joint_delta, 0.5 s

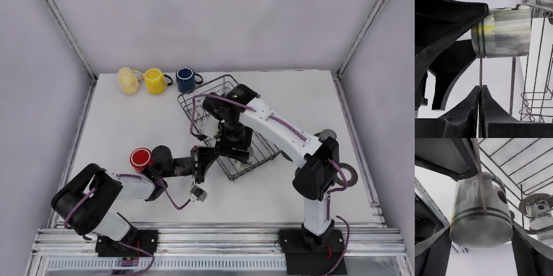R joints 46 112 113 -93 1 -31, 237 -85 192, -2 -2 -100, 98 -21 -2, 59. L joints -38 86 21 64 46 93, 237 -5 191, 11 -99 -1, 3 1 -100, 2. Camera -156 7 954, 51 3 -86, 0 -100 -3

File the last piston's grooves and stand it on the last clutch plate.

R470502502512503745459 L489499503490501507498
